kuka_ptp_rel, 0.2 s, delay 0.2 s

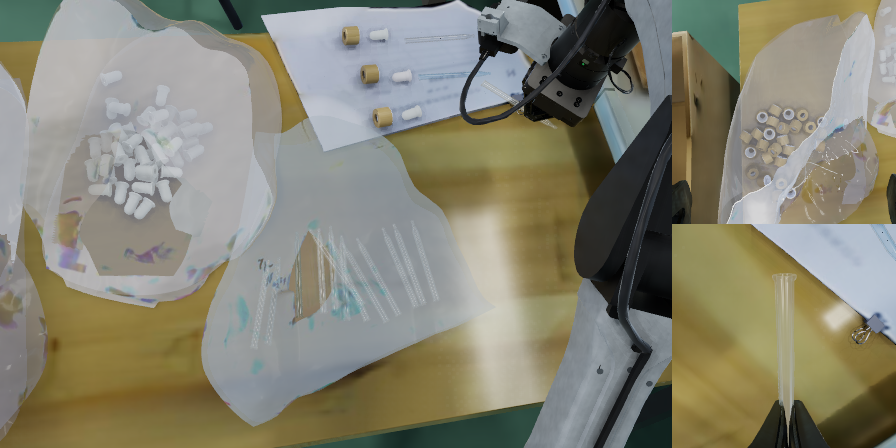R joints -16 132 122 -74 -3 -72, 458 -374 89, 11 1 -99, 82 -57 8, 5. L joints 13 77 99 -83 7 11, 279 291 314, 50 -1 -87, -1 -100 0, 98. Camera 9 -5 707, 44 -20 -88, -9 -98 18

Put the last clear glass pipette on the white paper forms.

R: PTP_REL {A1 1.01, A2 4.41, A3 5.56, A4 0.04, A5 -0.18, A6 -12.67}
R: GRIP(0.7)
L: GRIP(98.2)
